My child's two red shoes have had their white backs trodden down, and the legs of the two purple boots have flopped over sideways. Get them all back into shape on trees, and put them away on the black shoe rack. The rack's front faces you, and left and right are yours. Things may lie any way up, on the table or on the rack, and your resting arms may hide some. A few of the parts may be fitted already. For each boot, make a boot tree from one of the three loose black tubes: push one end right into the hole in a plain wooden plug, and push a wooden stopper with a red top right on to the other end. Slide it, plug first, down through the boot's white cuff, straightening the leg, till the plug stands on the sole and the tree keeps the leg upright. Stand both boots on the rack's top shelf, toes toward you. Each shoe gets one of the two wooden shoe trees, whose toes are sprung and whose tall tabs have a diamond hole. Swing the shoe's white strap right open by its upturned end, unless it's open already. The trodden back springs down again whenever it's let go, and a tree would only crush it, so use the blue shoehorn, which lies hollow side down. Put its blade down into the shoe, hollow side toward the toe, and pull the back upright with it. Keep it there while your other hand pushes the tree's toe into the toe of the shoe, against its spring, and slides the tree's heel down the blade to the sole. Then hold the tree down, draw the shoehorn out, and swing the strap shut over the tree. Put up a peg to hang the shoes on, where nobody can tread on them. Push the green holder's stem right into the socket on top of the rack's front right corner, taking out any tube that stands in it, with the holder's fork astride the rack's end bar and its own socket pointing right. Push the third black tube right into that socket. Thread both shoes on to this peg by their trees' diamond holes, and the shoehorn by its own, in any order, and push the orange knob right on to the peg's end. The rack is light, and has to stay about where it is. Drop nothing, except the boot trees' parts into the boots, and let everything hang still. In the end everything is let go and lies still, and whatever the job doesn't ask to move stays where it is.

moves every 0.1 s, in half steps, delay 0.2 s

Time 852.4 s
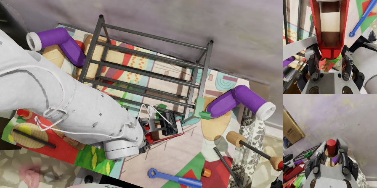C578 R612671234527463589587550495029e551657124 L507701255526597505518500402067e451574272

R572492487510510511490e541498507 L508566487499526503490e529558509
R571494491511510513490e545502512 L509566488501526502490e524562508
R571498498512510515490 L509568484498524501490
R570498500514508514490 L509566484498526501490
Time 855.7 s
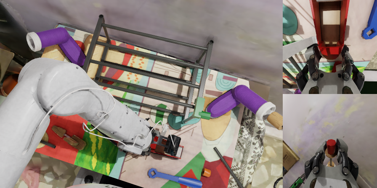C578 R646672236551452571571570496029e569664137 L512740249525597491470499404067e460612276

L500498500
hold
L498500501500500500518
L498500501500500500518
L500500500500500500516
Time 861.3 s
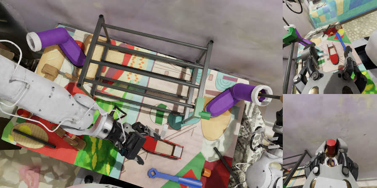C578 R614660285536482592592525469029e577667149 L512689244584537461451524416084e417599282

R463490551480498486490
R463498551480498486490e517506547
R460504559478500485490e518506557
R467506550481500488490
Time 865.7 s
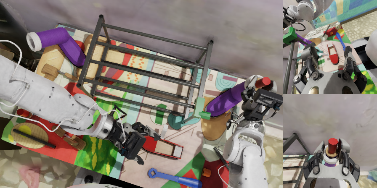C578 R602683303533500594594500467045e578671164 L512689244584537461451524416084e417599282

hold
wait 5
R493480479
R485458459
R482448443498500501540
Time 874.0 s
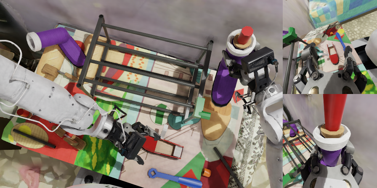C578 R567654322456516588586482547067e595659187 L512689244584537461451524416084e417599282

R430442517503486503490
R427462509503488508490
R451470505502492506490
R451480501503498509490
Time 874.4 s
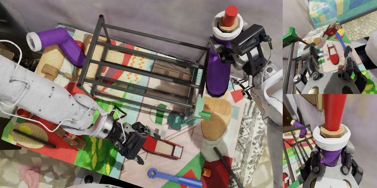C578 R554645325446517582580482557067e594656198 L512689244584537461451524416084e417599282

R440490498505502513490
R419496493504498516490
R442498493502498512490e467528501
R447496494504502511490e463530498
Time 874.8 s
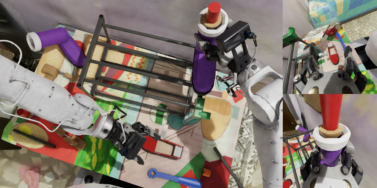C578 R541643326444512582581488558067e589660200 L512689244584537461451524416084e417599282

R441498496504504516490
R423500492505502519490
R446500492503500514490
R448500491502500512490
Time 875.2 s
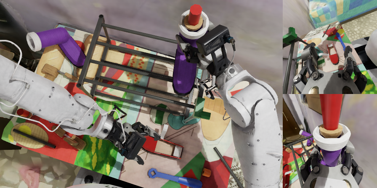C578 R530644325445506583583494555067e582665200 L512689244584537461451524416084e417599282

R452498496505502513490
R443498491503500514490
R457498494502502510490
R466496495503502508490
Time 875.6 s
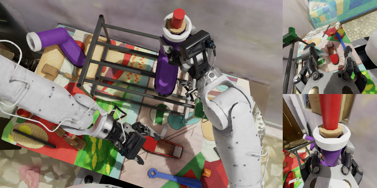C578 R520646324445501584584500555067e576669199 L512689244584537461451524416084e417599282

R477494495503500508490
R486498497504500505490
R493502498
R493510498
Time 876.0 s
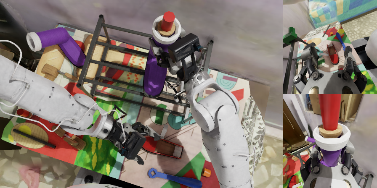C578 R515647324446499584584502554067e573671199 L512689244584537461451524416084e417599282

R496508499
R496506499501500504490
R496506499
R495502498
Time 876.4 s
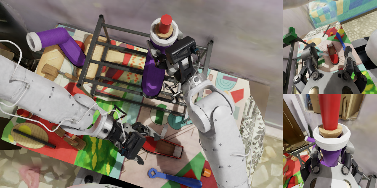C578 R514650324446499584584503554067e572672198 L512689244584537461451524416084e417599282

R497496499
hold
hold
hold
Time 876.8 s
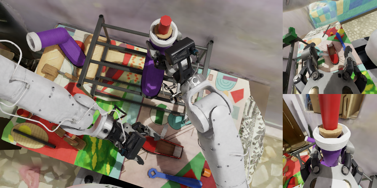C578 R513651324446498584584503554067e571672198 L512689244584537461451524416084e417599282

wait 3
R499500498
R499504498
R499506498
R499510498
R500512500
R498516501498500501490
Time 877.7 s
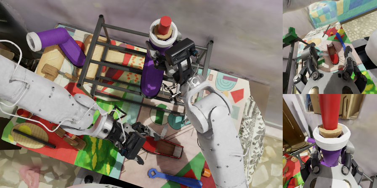C578 R513651324446496584584503554067e571672197 L512689244584537461451524416084e417599282

R498514501
R499514498
R500500500500500500490
hold
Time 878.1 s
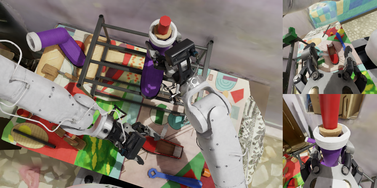C578 R513651324446496584584504554067e571672197 L512689244584537461451524416084e417599282

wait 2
R500502500500500500518
R500502500500500500518
R500502500500500500516
hold
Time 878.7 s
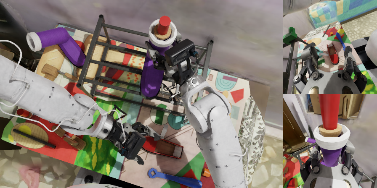C578 R513651324446495584584504554081e571673197 L512689244584537461451524416084e417599282

hold
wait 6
R516502475
R533504450
R534502452
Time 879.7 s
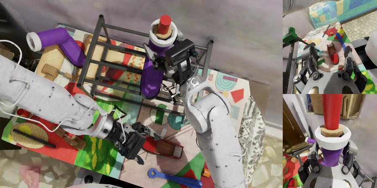C578 R514651322446495584584504554084e572673195 L512689244584537461451524416084e417599282

R538508459495500498460
R548514457492498495460
R557518456490498491463
R535510473494500494482
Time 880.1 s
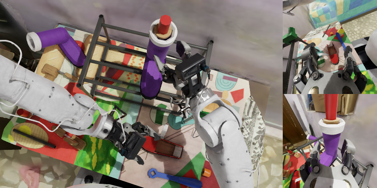C578 R522654312446500584584504554053e578672186 L512689244584537461451524416084e417599282

R535510474494500494492 L514494514501496508511
R547518466489498493500 L527490528500492517511
R560524461488500490500 L537482533500492519507
R539514473494500494500 L525486521502496512500
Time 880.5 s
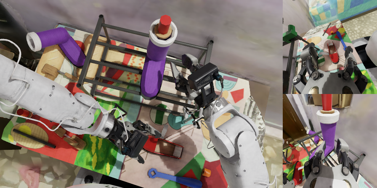C578 R529657307445507583583504555035e584669180 L514689246583541463452521415091e417598282

R539514473492498495500 L525484521502496510500
R549518465488498491500 L528486526500492517500
R562522461488500490500e529470458 L537482533502492518500
R539514473491500493500e515484471 L527486522502496512500e510486498
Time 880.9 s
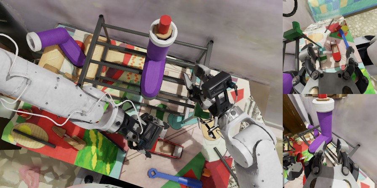C578 R540662299445517582583503556035e591664172 L520687252579552468455514412095e421592282

R539516473491500493500 L525486523502494512500e508490499
R547518464491498493500 L530486530499490515500
R560524461488498490500 L536482536500492517500
R540516475491498493500 L526488525502496512500
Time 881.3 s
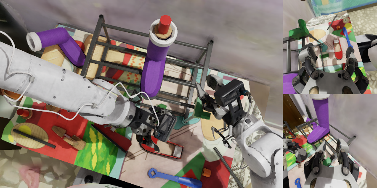C578 R549666293445526579583503556035e596658166 L525684258574561473459509409095e424588281

R542518474491500493500 L526486525502496512500
R547524464488500491500 L529488528500492517500
R557528458486500490500 L539482537502490518500
R539520471489498493500 L526486525502494512500
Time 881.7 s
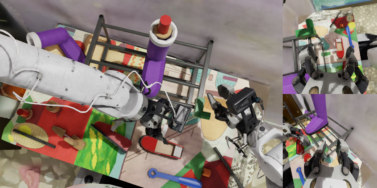C578 R557669287446534577582502557035e600652160 L529683262569568475462505408095e429584281

R534526471491500493500 L526486525502496510500
R536534459488500491500e504476471 L530488530500492517500
R543542453486500490500 L538482535502492518500
R529526468489500493500 L528486524502496512500e524500496
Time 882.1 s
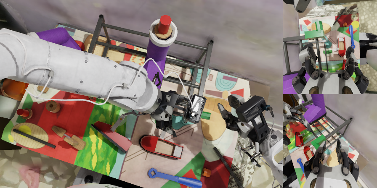C578 R566676279448545573582502558035e603644155 L535680269561577480468500405095e436581279

R523532468489502493500 L526486525502494512500e525504498
R524540460488500491500 L529488528500490517500
R525550451486500490500 L537484533500492517500
R518534466492502495500 L528486524502496510500
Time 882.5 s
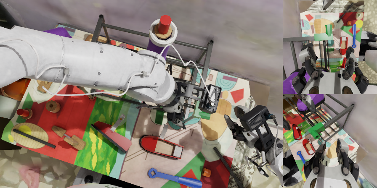C578 R572682272450552569582502557035e604641150 L540678274553583483473498404095e442580278

R513536466492502495500 L515492512
R513542459488500491500 L504498501
R517552452486500490500
R509534467492500495500
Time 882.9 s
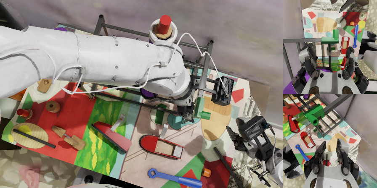C578 R576692263455562564582502557035e602639145 L544676278548586485476497403095e447580277

R509534467492502495500
R516544460489502493500
R517552452487502492500
R513536466492502495500
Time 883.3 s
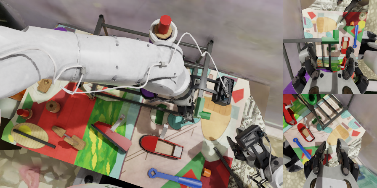C578 R579700255458569559583501556035e600639141 L544676278548586485476496403095e448580276

R511536466492502495500
R516544460488502491500
R518552451487502492500
R512534468492502495500
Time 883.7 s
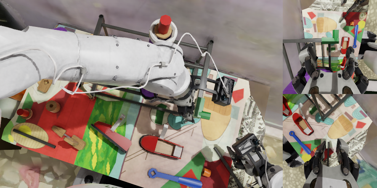C578 R582709247463576554583501556035e597639138 L544676278548586485475496403095e448580276

R512536468492502495500
R516544460488502491500
R515552452487502492500
R509538465490500495500
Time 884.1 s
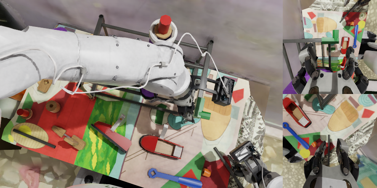C578 R585718239468581549584500555035e596638135 L544676278548586485475496403095e448580276

R507530472492502496500
R508528476494502496500
R508526476494502496500
R506522481495500498500
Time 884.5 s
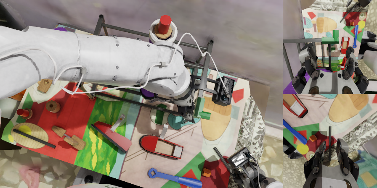C578 R587724233471585544584500554035e595638134 L544676278548586485475496403095e448580276

R505518483495500498500
R504514488
R503510490
R501510491497502499500
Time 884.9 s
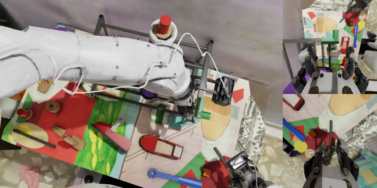C578 R589728229473587541584500554035e595638134 L544676278548586485475496403095e448580276

R501510491
R501510491497500499500
R502508493
R501504496
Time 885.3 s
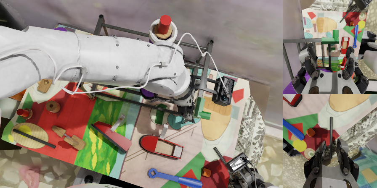C578 R590730227475588539584500554035e594638133 L544676278548586485475496403095e448580276

hold
hold
hold
hold
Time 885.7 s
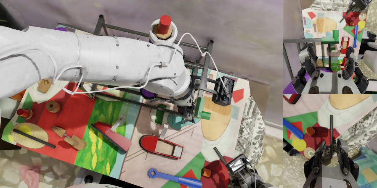C578 R590731227475589539584500554035e595638134 L544676278548586485475496403095e448581276

R495516508 L508516497
R492528513 L515530495
R491528516 L515534495
R495520517 L511526496
R495516515 L510522498
R496514512 L508518497
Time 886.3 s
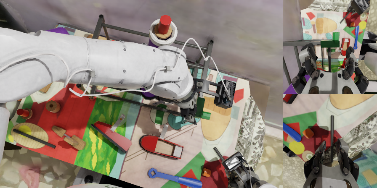C578 R588736228475589538584501554035e595641136 L547681277548586485475496403095e451584276

R497510510 L504516501
R497510510 L504514501
R497510510 L506514498
R496510508 L506514498
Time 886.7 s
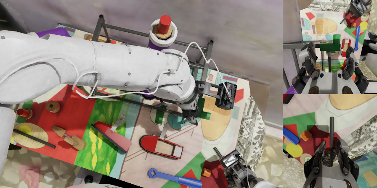C578 R587739230475589539584500554035e595643138 L549683276548586484475496403095e453586276

R497508510 L504514499
R498504507 L503508501
R499500504 L500504500
hold
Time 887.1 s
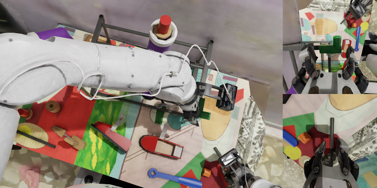C578 R587741231475589539584501554035e594645139 L550685276548586484475496403095e454587276

hold
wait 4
R501500502500500500466 L500502500500498500460
R501500502499500498466 L500500500500498500460
R500500500499500498479 L500500500498500501460
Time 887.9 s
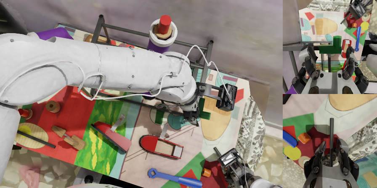C578 R587741231475589539584500554022e594645139 L550686276548586485476497403083e454587276

R499500498500500500491 L500500500498500501460
R497500499500500500491 L500500500500500500460
R499502498498500501491 L500500500500500500460
hold
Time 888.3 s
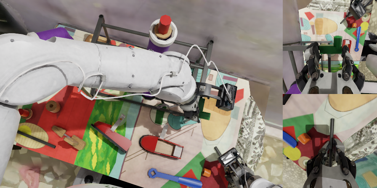C578 R587741231475589539584500554010e594645139 L550686276548586484476496403069e454587276

hold
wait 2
R501476502501498497491
R499452504503498497491
R496438518515490488491
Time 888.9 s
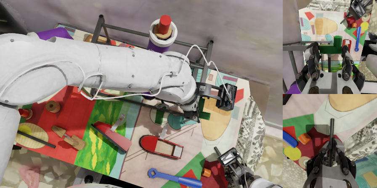C578 R587740231475589538584500554010e594644139 L550686276548586484476496403069e454587276

R492440526521482482491
R486444526523480481491
R489448529524482479491
R489450527524482479491
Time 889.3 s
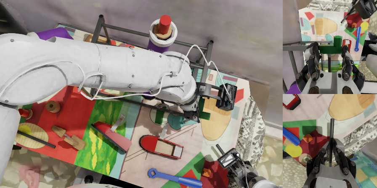C578 R586729235480587546579486560010e595639135 L550686276548586484476496403069e454587276

R487450528525482480491
R487450528525482480491
R487450528523480481491
R487450528523480481491
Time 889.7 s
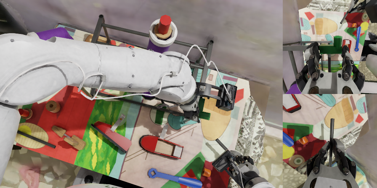C578 R585718242488579560564460566010e594636132 L550686276548586484476496403069e454587276

R489450529524482479491
R489450527524482479491
R487450528525480480491
R487450530523480481491
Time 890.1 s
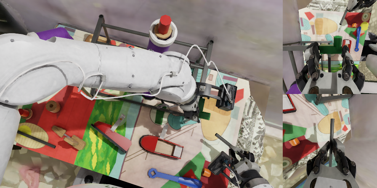C578 R583708248490569571547440565010e594634130 L550686276548586484476496403069e454587276

R489450529522480479491
R489448529524480479491
R489450527524482479491
R487450528524482479491
